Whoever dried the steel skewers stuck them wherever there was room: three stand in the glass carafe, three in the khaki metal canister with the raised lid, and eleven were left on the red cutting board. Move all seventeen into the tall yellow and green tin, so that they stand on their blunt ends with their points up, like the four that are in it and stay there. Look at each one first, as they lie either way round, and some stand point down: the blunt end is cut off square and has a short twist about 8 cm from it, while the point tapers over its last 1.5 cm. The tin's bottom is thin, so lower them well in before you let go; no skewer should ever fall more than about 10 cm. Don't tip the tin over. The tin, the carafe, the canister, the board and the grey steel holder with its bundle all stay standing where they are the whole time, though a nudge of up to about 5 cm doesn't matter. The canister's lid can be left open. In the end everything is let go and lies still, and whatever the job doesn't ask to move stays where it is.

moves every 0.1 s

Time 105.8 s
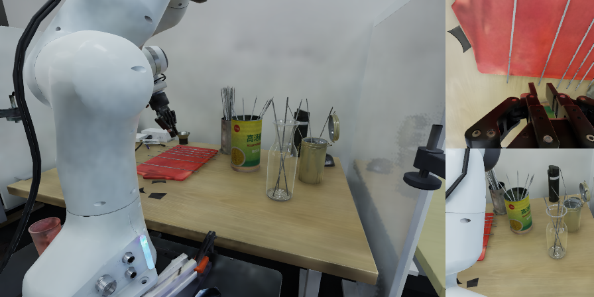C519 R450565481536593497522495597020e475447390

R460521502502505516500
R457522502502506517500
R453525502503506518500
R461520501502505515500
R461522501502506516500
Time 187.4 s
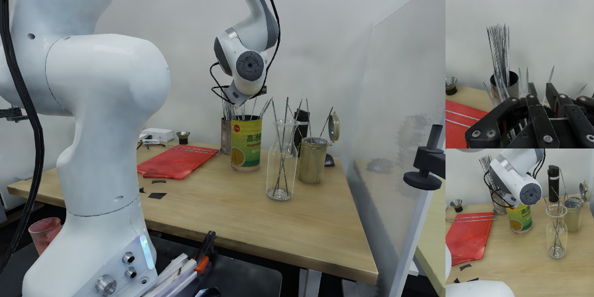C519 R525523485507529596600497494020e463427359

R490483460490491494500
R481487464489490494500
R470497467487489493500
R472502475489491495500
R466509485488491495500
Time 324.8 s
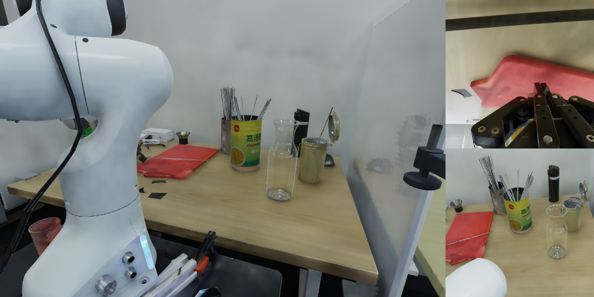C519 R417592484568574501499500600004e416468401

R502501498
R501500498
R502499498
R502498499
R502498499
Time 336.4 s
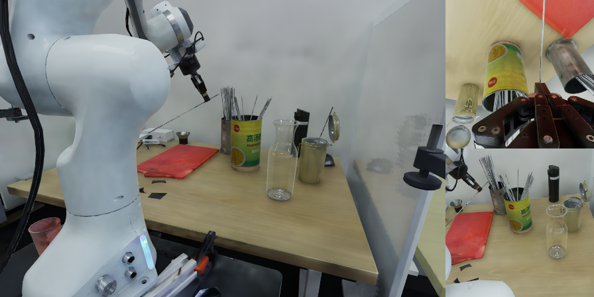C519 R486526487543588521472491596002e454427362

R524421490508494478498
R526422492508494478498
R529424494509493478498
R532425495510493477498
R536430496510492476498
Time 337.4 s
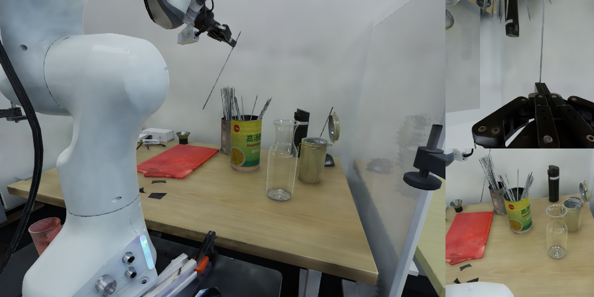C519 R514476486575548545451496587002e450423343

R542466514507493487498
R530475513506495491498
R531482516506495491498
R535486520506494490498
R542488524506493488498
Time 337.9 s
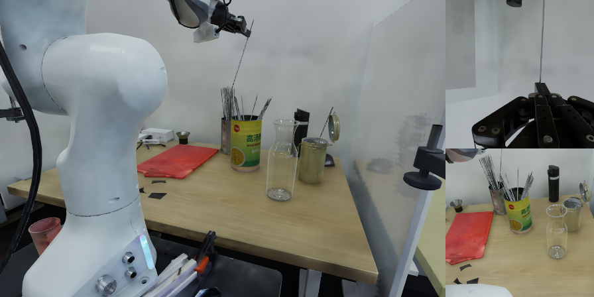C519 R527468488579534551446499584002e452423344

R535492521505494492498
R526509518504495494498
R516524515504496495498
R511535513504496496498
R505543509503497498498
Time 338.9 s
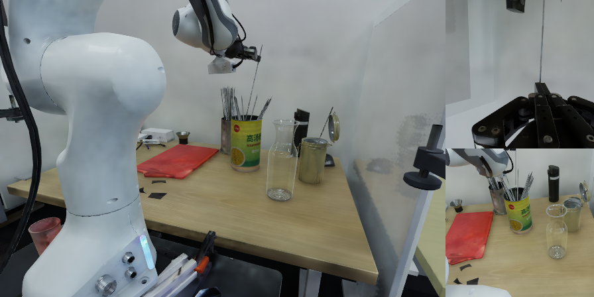C519 R536491490579526556442501581002e458425355

R489539498502499498498
R491532499
R491534500
R490535500502499499498
R490538500503498499498
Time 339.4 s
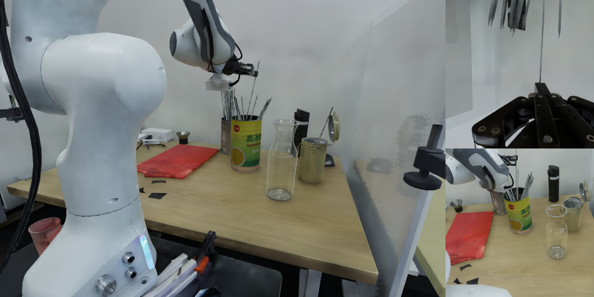C519 R533506488579526555442501582002e459426358

R491532501503498499498
R491528501502498499498
R492523502502498499498
R492520502502498498498
R493517503503498498498
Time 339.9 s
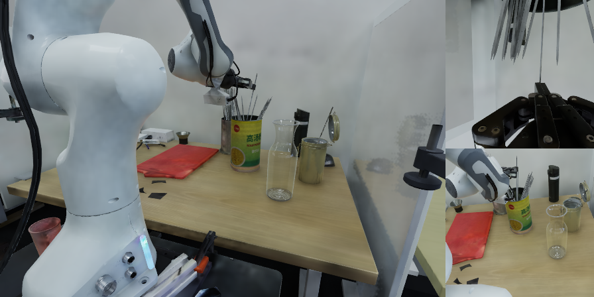C519 R532517487579527556442501582002e460427363

R493515503503498498498
R493512504503498499498
R494509504502498499498
R494507504502498499498
R494507504502498499498
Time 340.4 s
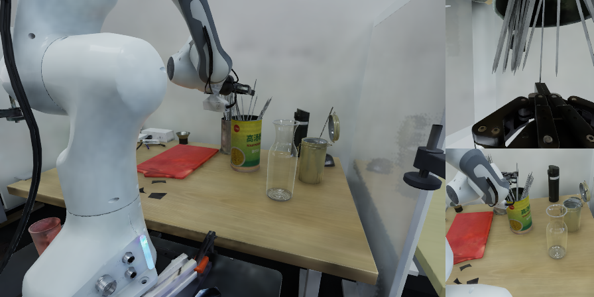C519 R531522486579527555442501582002e460428365

R494507504503498498498
R494506504503498498498
R495503505502498499498
R495500505502498499498
R496498506502498499498
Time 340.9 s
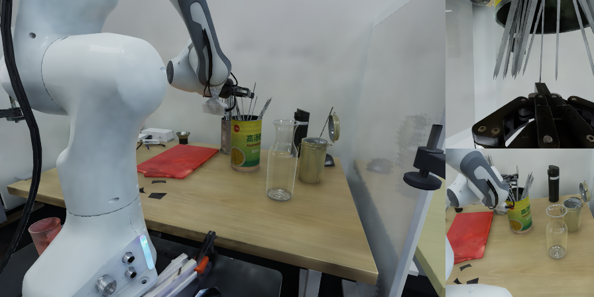C519 R531524486579526555442501582002e461429366

R496498506502498499498
R496498506502498499498
R496498505502498499498
R498499504
R500499502
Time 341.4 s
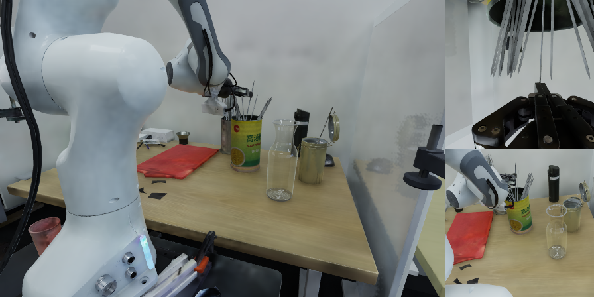C519 R529524487578525557441500581002e460429366

hold
hold
hold
hold
hold
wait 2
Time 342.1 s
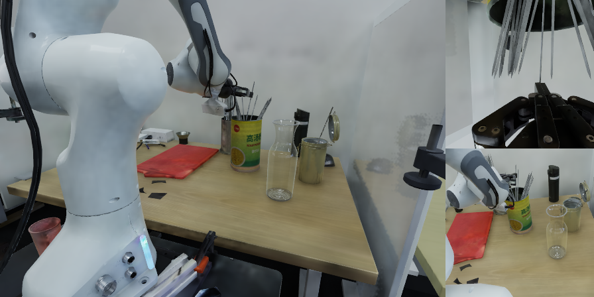C519 R530524487578524557441500581002e461429366

hold
hold
R499500500500500500540
R499500500500500500540
R489496493500501501540
R480492485501502501540
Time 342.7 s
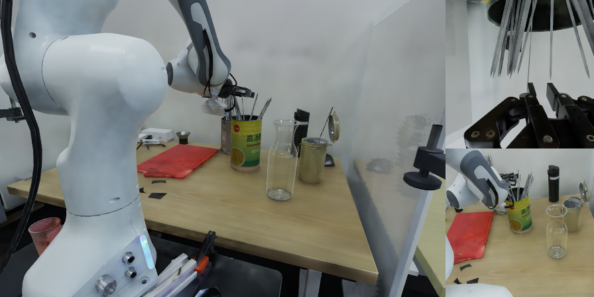C519 R529524487578524558441500581027e460428366

R474487473503508507538
R471483460505515511529
R481483452506519515521
R492484447506520515512
R511490447505519515500
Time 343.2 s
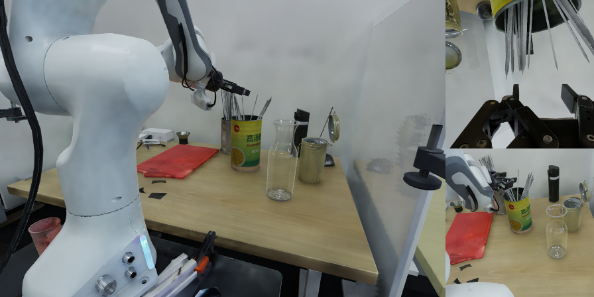C519 R523520478583533545458484589060e456426358

R524495449504518514500
R527499457503515512500
R531503460503514513500
R531505462503513514500
R530505465503512514500
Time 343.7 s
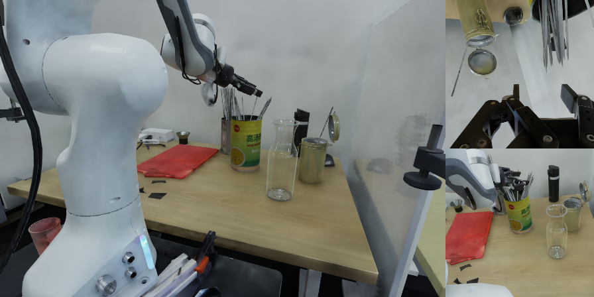C519 R535519464586541530480473594060e456424352

R530504465504512514500
R531504465504513515500
R528503468504512514500
R530502469504512514500
R531501471505512514500
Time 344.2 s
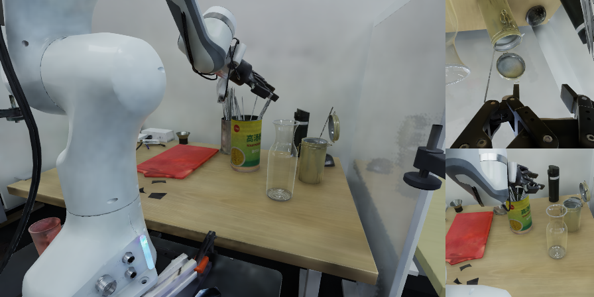C519 R547521452583552518501466594060e458424349

R530501474505511514500
R532500474505511514500
R533500474505512514500
R531500476505511514500
R532502477506512514500
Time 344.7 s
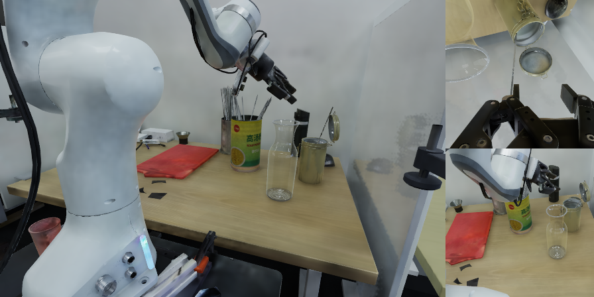C519 R560522440577564507523461589060e460424347

R534504477506513515500
R530505482506511513500
R533510485506511513500
R533515487506511513500
R531516490506510513500
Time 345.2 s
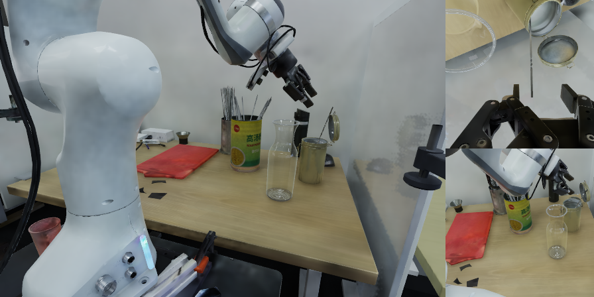C519 R571525430566575499545461580060e463425349

R529519496505507510500
R524519502504504507500
R520519505503502505500
R516517506502501504500
R514514506502501503500
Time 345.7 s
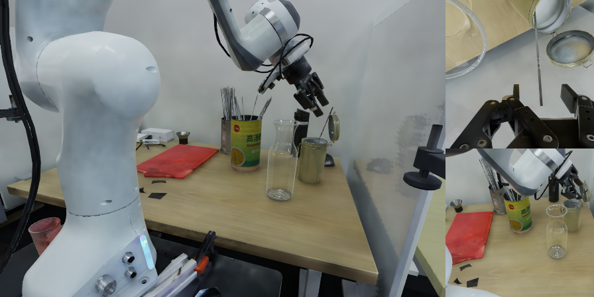C519 R578531428561579497553462576060e468426354

R513510506502500503500
R511508505502500503500
R511508505503500503500
R510508504503500503500
R510508504503500502500
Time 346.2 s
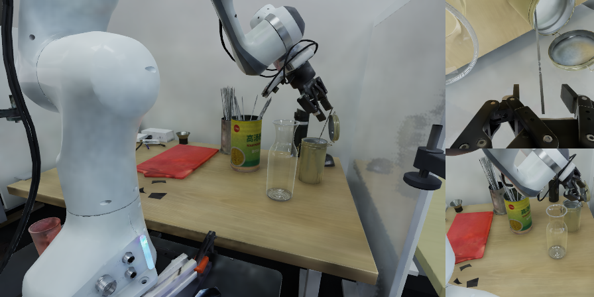C519 R581534428560580496555462575060e471428357

R508505504
R506503505
R505501505
R504500505
R504500505
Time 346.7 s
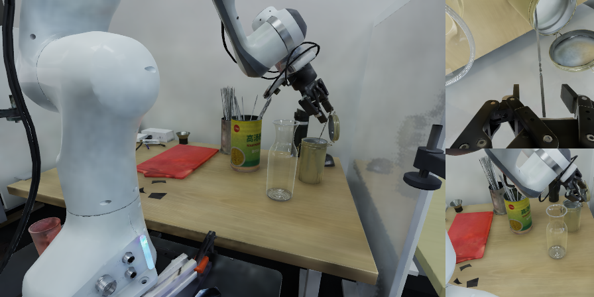C519 R582536428560580496555462575060e472428358

R504500504
R503500503
R502500502
R500500502
R499500502
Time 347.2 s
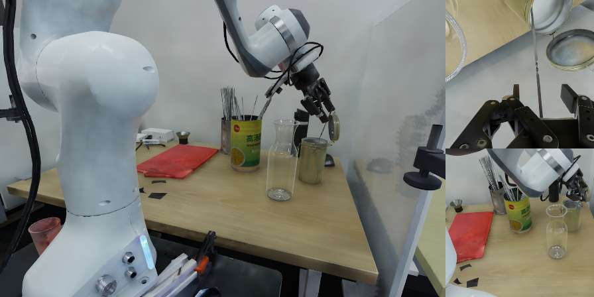C519 R583536429559581498555461574060e472429358

R498500502
hold
hold
hold
hold
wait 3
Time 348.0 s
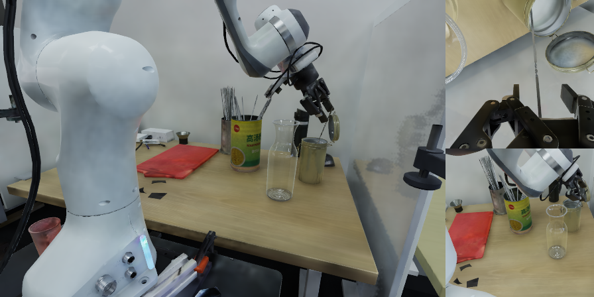C519 R583536429559581499555461574060e473429358

R505508499499500500460
R510515498499500500460
R510514499499500500460
R508510501500500500460
R506504502501500500462
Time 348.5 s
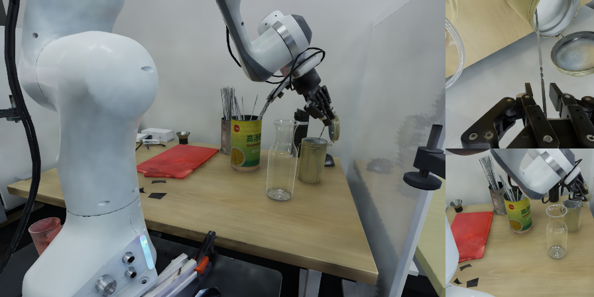C519 R584539428558581497556463574030e474430360

R504500502501499499470
R502499502501500499479
R502499501501500499489
R502490497500500499495
R502480492500500499495
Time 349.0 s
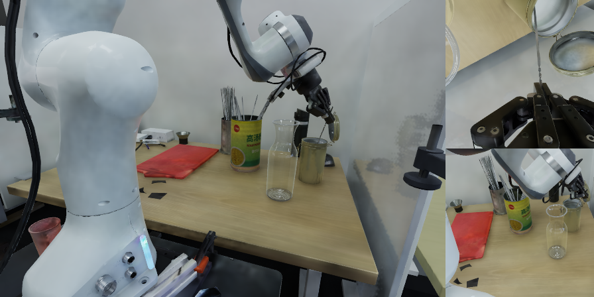C519 R585539429559581498555462574005e474430360

R501463485500500500495
R499449477
R497437472
R494431470
R490429473
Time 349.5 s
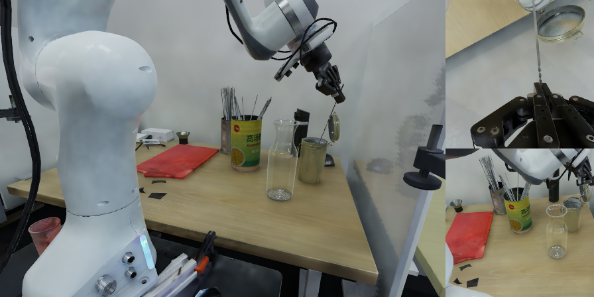C519 R589520424559580499555461574005e469426352

R488430477
R488431483
R489432489
R489453495
R489475498
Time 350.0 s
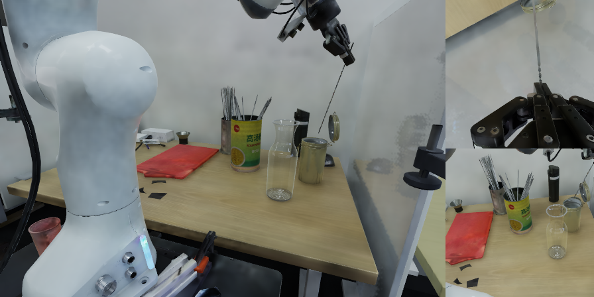C519 R588495419560580499554460574005e461424342

R490493498
R491502498
R492503498
R492503498
R493502499
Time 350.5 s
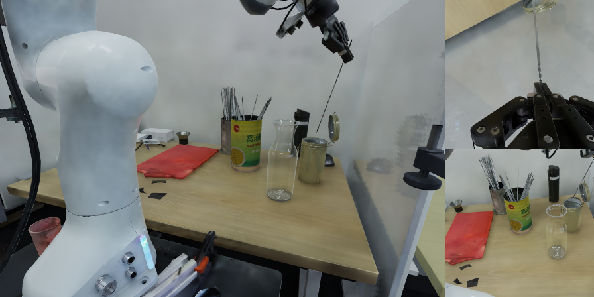C519 R587495419559581498555462574005e461423342

R495500499
R497499498
R499498498
R500497498
R500498499
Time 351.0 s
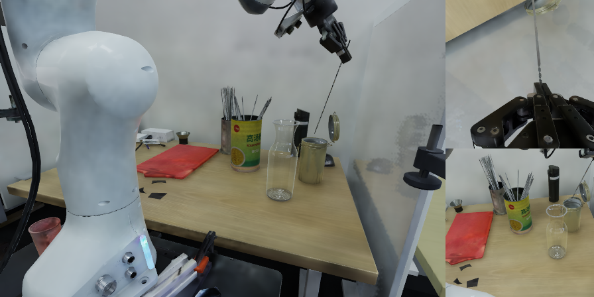C519 R586495419558581497556462574005e461423342

hold
hold
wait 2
R487496494502499503495
R475490488503499506495
R463484482504499508495
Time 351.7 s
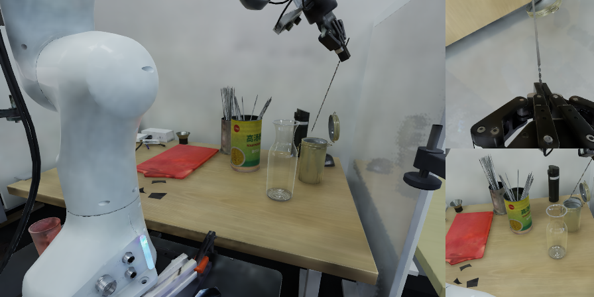C519 R583493418555583499557463574005e459423339

R465485483504498507495
R458490485505498508495
R454497488505498509495
R449501490505498511495
R458502492504498509495
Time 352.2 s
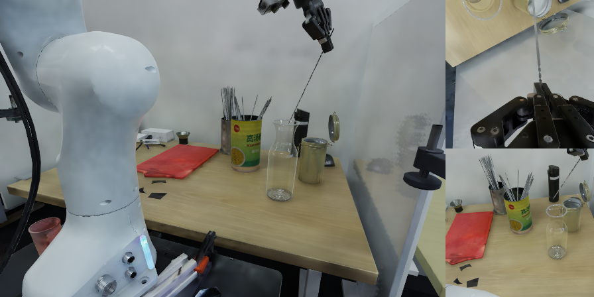C519 R568489414545589504560466573005e452423329

R458507497505498509495
R458512501505499510495
R454517505506499512495
R463515504505499509495
R466518507505499508495
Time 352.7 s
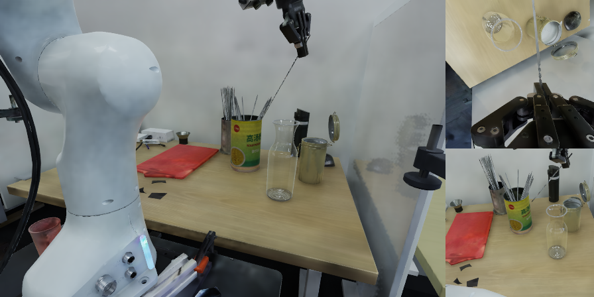C519 R553493416533594511563470572005e449424323

R467522510505499509495
R464526514505499510495
R471522511504499508495
R473523513504500507495
R474525516505500507495
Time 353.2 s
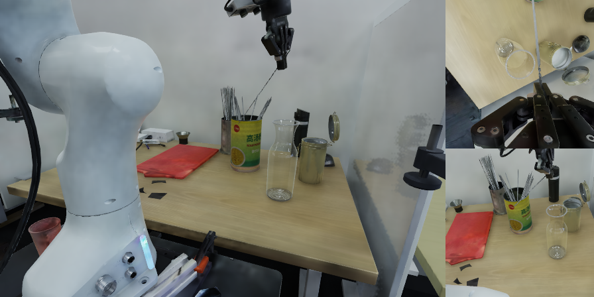C519 R541501421520597515565475572005e449424321

R473529520505500507495
R480524517505501505495
R481526519505501505495
R480528521505501506495
R478532524505501507495
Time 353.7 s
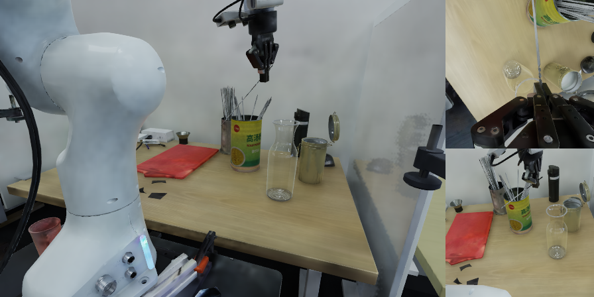C519 R530510428510597520566478572005e450424322

R484528521504501505495
R484529521504501505495
R483530522505501506495
R479532524505501507495
R484528520504502505495
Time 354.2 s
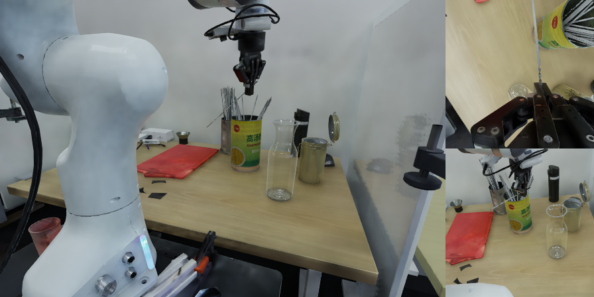C519 R520519436500597524567482572005e453424326

R484529521504502505495
R483530522505501505495
R480532524505501506495
R485528519504501505495
R485529520504501505495
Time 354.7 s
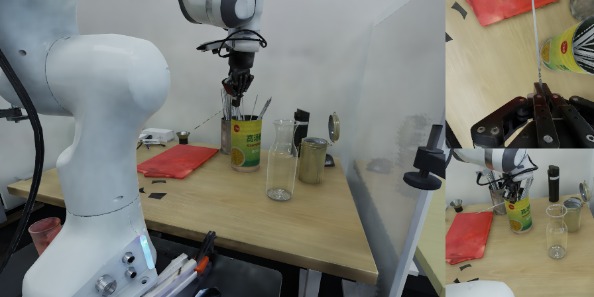C519 R510529444490595529568485572005e456423332

R484530521504502505495
R481533523504502506495
R486529519503502504495
R486530519503501504495
R485531520503501505495
